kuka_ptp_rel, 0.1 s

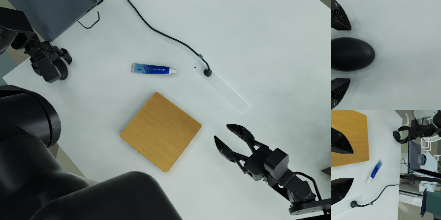R joints -50 -48 87 -95 -37 -8 32, 354 27 214, -3 90 -43, 100 6 5, 45. L joints 40 54 20 -64 -53 -34 -37, 85 648 17, 1 8 -100, -99 16 0, 85. Camera 142 43 957, 16 20 -97, 77 -64 0

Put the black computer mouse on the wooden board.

R: GRIP(44.0)
L: PTP_REL {A1 0.21, A2 -0.13, A3 0.08, A4 -0.34, A5 -0.13, A6 0.24, A7 0.00}
L: GRIP(43.7)
